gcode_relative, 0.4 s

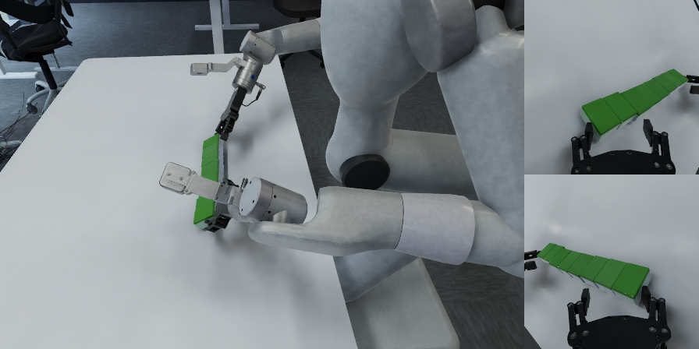R 315 -142 56, 43 64 -64, 31 -77 -56, 71. L 318 111 56, 41 -65 -64, -33 -76 56, 71. Camera 249 627 587, -4 -75 -66, -100 6 0

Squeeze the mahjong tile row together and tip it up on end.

T1 G91 G1 X20.8 Y-2.1 Z7.6 A0.5 B15.9 C0.0 S70.6
T2 G91 G1 X21.3 Y2.6 Z7.5 A0.0 B15.9 C0.2 S70.6
